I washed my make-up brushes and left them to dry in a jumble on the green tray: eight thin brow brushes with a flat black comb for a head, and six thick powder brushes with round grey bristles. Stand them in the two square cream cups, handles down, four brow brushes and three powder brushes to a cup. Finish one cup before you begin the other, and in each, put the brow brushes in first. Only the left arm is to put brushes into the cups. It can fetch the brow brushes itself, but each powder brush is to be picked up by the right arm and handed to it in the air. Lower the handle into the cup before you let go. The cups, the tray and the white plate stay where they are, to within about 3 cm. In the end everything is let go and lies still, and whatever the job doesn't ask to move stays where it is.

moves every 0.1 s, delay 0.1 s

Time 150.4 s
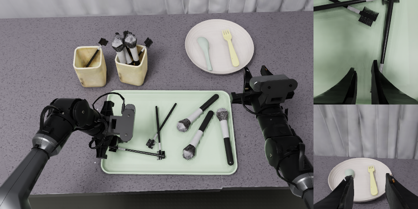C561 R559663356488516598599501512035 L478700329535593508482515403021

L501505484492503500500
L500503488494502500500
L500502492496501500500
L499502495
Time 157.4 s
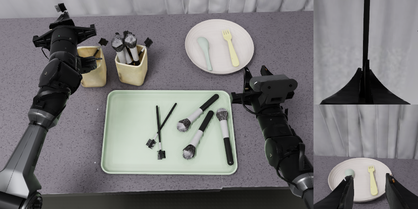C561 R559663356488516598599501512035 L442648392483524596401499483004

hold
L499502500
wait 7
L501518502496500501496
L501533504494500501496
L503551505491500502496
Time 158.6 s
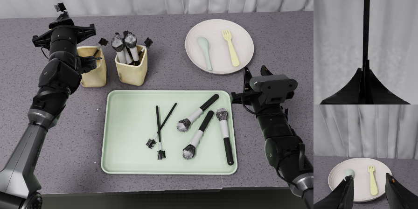C561 R559663356488516598599501512035 L442650392483525595402499482004

L504562507489500502496
L506564508489501502496
L507561508490501502496
L507551506492501502496
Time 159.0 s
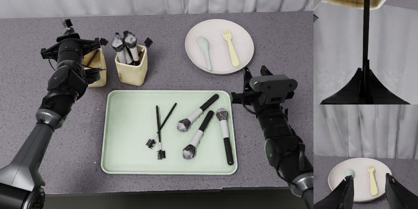C561 R559663356488516598599501512035 L442669393482535592402496482004

L506543505493501502496
L506531503494501502496
L505523501495501501496
L504516500497501501496
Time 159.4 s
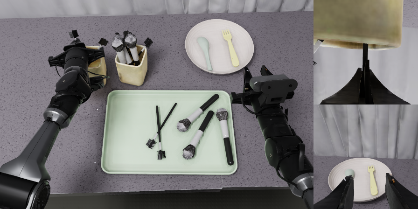C561 R559663356488516598599501512035 L443678394482540590402494482004

L504512499
L504510499498501501518
L503509499498500501518
L502509499498500501512
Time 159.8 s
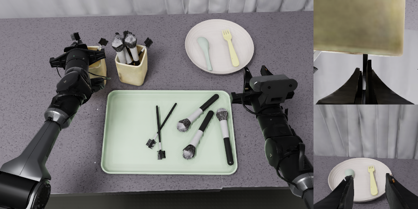C561 R559663356488516598599501512035 L443679394482540590402494483020

L502507499
L501505499
L500503499
L500500495
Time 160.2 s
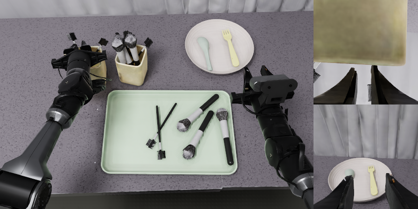C561 R559663356488516598599501512035 L444681394483541590402494484020

L500498490
L502495482
L502488475
L510480458501498499500
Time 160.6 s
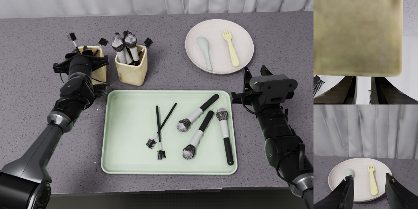C561 R559663356488516598599501512035 L446682389483543589401493485020

L517477444500497497500
L531480439497496495500
L540487441495496493500
L547502447489496493495
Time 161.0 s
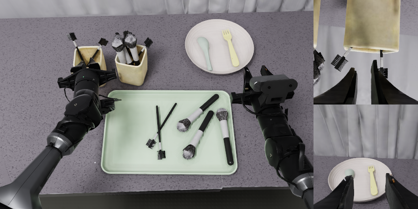C561 R559663356488516598599501512035 L457675371485544588401497485020

L551514451485497494495
L553525455481500498500
L554529457480502501500
L553537458479505505500
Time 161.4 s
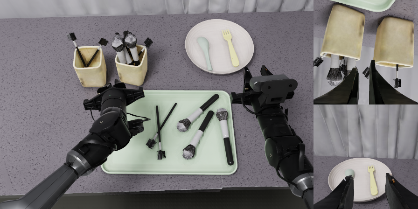C561 R559663356488516598599501512035 L478680353489561578401500486016

L552543458478506507500
L550547457477508510500
L547548456477509511500
L536544463480508511500
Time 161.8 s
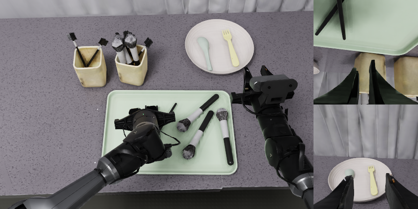C561 R559663356488516598599501512035 L494691340491575565400492495016

L526539470484506511500
L513529481489504509500
L505522488493502507500
L499514494495500505500
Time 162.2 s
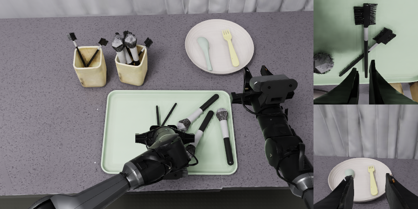C561 R559663356488516598599501512035 L502700333490582556401485503016

L497509496497499504500
L496507497497499503500
L496507497497499503500
L495506497497500504500
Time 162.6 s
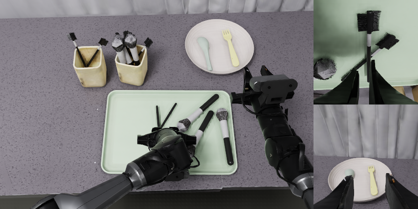C561 R559663356488516598599501512035 L502700332489582556401485504016

L495506497497500504500
L496505498498500503500
L497504499
L498502500
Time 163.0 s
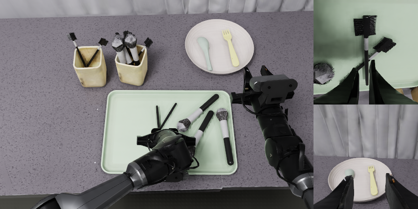C561 R559663356488516598599501512035 L501701332487583554402483504016

L498502500
L498502500
L499501500
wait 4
L497512503
L495525506
L497526507
L501520508
